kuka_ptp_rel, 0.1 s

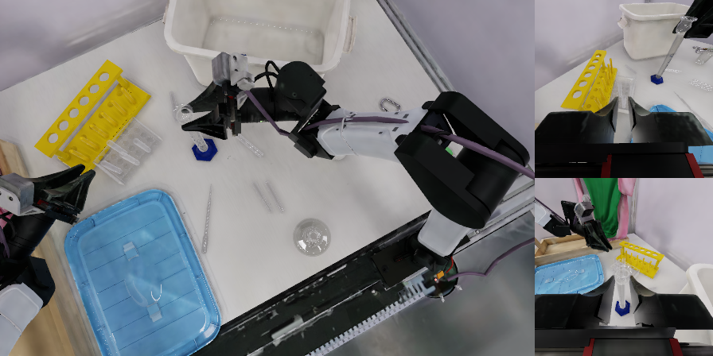R joints 22 110 54 63 -44 5, 411 -10 183, 40 91 9, 92 -40 -1, 28. L joints 8 106 47 48 62 10, 435 216 122, 58 -81 -10, -81 -58 2, 23. Camera 141 -27 741, 19 -9 -98, -47 -88 -1

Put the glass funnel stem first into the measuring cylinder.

R: PTP_REL {A1 0.01, A2 -0.12, A3 -0.06, A4 -0.55, A5 0.07, A6 -0.11}
R: GRIP(51.9)
